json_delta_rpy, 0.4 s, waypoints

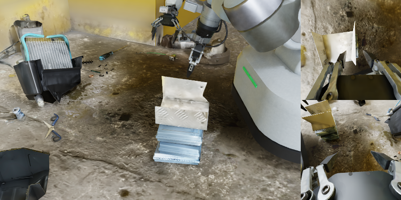R 340 -292 250, 29 54 -79, 88 -47 0, 100. L 263 21 254, 23 -14 -96, -32 -95 7, 53. Camera 424 926 691, -2 -85 -52, -100 3 0

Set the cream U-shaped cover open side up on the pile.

{"right": {"position": {"x": -0.1, "y": 0.1, "z": -0.1}, "rotation": {"roll": 0.1, "pitch": 0.1, "yaw": 0.0}}, "left": {"position": {"x": -5.4, "y": 55.2, "z": 42.3}, "rotation": {"roll": 0.0, "pitch": 0.0, "yaw": -0.1}, "grip": 0.84}}
